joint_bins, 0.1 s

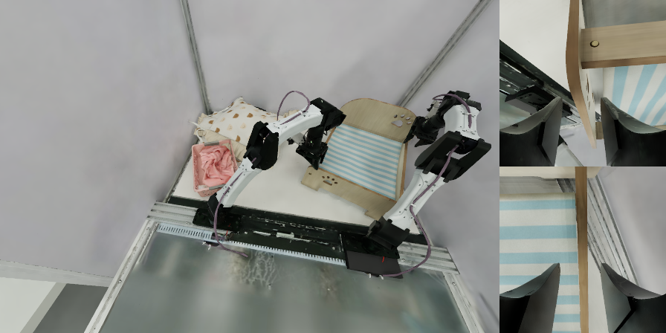R joints -27 133 135 -63 -1 -3, 474 -545 166, 45 -20 -87, -41 -91 0, 41. L joints -50 134 139 -93 7 -110, 259 -84 168, -7 -11 -99, 87 -50 0, 39. Camera -241 126 734, 61 10 -79, 16 -99 0

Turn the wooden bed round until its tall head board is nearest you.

128 126 122 133 128 128 123 127 128 125 131 128 127 119
